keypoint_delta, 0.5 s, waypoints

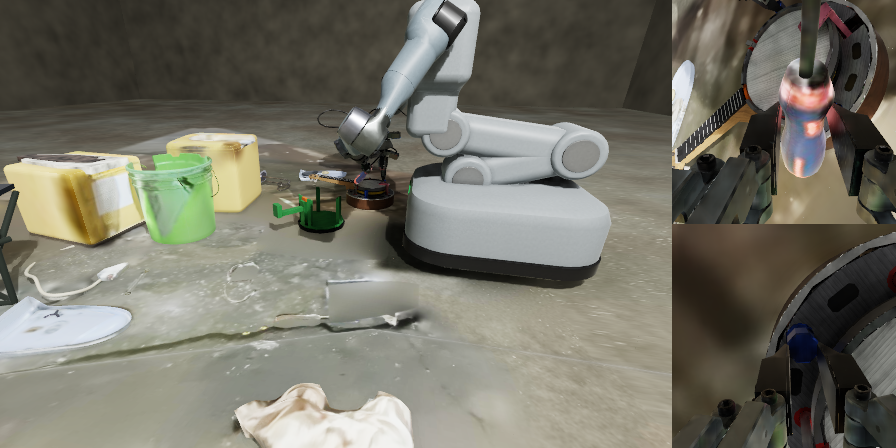R 249 500 1729, 9 100 -3, -30 0 -95, 17. L 137 385 1481, 28 57 77, 46 62 -63, 26. Camera 603, 0 40 92, 100 0 0

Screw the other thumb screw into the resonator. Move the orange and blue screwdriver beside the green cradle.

R500501506504501477483501506 L500500500488484516512516483
